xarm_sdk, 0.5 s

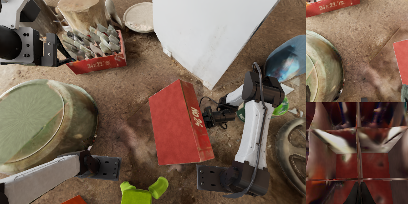R 241 -162 141, -19 98 0, -98 -19 3, 3. L 267 297 534, 45 0 -89, 1 -100 0, 98. Camera 55 -2 789, 38 7 -92, 8 -100 -4
right.set_servo_cartesian([240.7, -162.1, 141.3, 87.1, 88.4, -172.0])
right.set_gripper_position(24)
left.set_servo_cartesian([267.5, 297.0, 534.1, -179.9, -26.8, 0.2])
left.set_gripper_position(850)

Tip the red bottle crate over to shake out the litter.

right.set_servo_cartesian([235.0, -116.2, 172.2, 179.4, 74.6, -77.8])
right.set_gripper_position(4)
left.set_servo_cartesian([267.5, 297.0, 534.3, -179.9, -26.8, 0.2])
